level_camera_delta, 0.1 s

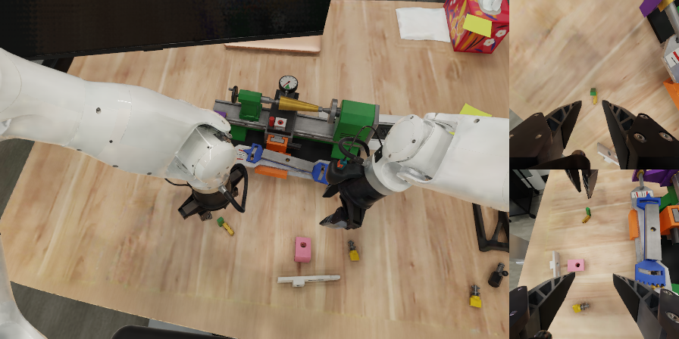R 155 683 271, -44 90 -3, 17 12 98, 62. L -79 711 276, 1 100 -1, 77 0 64, 35. Camera 802, 0 88 47, 100 0 0

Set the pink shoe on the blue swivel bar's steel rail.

R495526464502499525501 L500500500500500500501
